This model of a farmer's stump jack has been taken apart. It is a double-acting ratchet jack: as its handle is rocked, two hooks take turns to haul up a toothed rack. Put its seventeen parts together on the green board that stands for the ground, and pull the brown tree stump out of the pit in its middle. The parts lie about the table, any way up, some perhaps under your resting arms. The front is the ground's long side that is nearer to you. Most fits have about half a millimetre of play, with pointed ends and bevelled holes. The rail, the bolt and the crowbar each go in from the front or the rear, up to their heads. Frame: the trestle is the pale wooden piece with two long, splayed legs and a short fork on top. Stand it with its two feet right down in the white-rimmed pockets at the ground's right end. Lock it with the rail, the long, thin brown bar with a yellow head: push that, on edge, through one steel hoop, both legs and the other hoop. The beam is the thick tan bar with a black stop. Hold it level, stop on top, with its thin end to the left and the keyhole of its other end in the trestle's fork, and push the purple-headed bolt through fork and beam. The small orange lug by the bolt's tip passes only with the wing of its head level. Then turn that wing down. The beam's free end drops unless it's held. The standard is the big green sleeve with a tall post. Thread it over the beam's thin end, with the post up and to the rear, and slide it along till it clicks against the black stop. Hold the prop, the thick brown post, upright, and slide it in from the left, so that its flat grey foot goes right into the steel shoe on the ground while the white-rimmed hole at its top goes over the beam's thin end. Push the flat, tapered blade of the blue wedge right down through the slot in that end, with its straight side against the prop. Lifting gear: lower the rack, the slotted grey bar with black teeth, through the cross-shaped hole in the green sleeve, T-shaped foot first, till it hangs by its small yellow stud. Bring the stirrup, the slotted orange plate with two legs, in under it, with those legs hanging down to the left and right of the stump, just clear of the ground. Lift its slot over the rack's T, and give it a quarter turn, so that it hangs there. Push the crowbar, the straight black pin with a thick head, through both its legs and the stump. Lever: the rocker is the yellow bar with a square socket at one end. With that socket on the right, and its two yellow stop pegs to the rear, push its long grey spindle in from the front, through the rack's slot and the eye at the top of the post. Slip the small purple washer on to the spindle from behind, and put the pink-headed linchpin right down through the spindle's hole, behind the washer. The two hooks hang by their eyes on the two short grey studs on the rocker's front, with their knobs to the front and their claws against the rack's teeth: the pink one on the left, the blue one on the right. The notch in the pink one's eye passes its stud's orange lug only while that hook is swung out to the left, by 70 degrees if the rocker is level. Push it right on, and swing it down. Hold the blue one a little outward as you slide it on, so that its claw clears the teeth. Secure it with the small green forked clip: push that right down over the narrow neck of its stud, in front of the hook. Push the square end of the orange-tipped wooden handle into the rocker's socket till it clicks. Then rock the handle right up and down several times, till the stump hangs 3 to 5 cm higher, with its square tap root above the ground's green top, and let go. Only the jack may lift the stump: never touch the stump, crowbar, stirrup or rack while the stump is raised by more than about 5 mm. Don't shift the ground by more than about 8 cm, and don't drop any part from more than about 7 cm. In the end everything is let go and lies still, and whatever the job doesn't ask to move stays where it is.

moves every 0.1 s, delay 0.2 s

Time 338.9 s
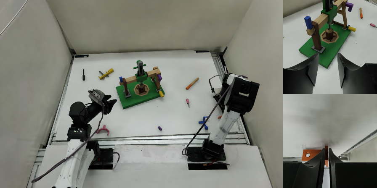C558 R623736362508597476598497521006 L458680360562509578578499437036

R467457503512479486495
R461463500512477486495
R463469499512478485495
R467472499512479485495
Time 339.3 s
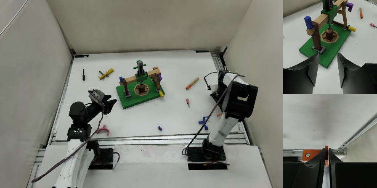C558 R613726362519597487592487537006 L458680360562509578578499437036

R468472501514480484495
R467471501515481484495
R465471501517482484495
R465470501518483485495
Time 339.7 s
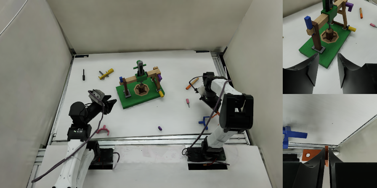C558 R600720359530595502578474557006 L458680360562509578578499437036

R478477502514490488495
R479477502515490489495
R477476501516490488495
R481479500514492489495
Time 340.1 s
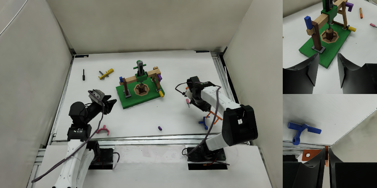C558 R589715359537591519564461566006 L458680360562509578578499437036

R474475501516489490495
R475474501517490490495
R482477500515492490495
R474476500516489491495
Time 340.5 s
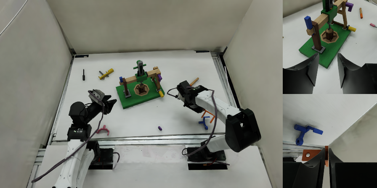C558 R579711358540585533550449570006 L458680360562509578578499437036

R474474500518490491495
R479475501517492492495
R478476502516492494495
R482476505516494495495
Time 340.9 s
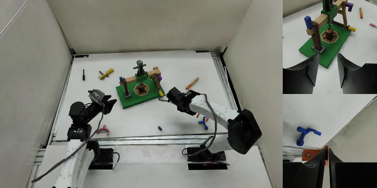C558 R568707357539579548535440572006 L458680360562509578578499437036

R480475506517493495495
R474474507517491495495
R472474508517492496495
R470474510517492496495
